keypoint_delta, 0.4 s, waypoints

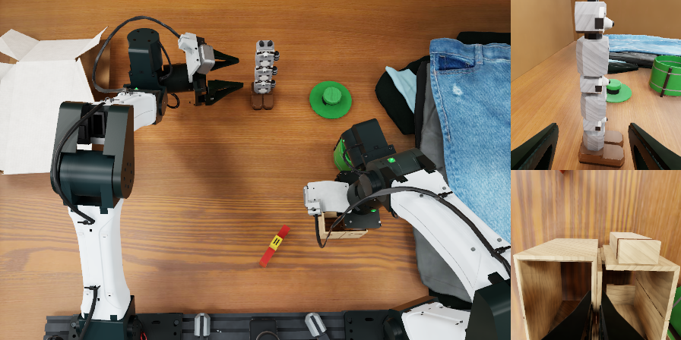R 186 803 194, -15 99 2, -3 -2 100, 6. L -22 767 468, 98 9 17, 17 0 -99, 55. Camera 866, 2 95 32, 100 -2 0

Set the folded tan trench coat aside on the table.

R501500499499499484498498519 L502500501498501504500500495
